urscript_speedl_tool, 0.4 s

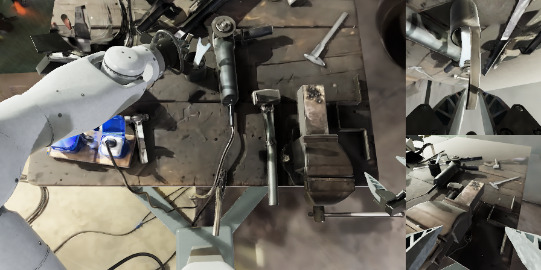R 402 685 106, -33 59 74, 91 -1 42, 82. L -41 695 426, 47 60 65, -79 -5 62, 16. Camera 888, 0 97 26, 100 0 0

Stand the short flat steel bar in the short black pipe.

speedl(in_tool([0.000, 0.000, 0.000, 0.00, 0.00, 0.00]), a=5) # right
rq_move(2) # right
speedl(in_tool([-0.022, -0.014, 0.018, 0.04, -0.17, -0.15]), a=5) # left
rq_move(252) # left
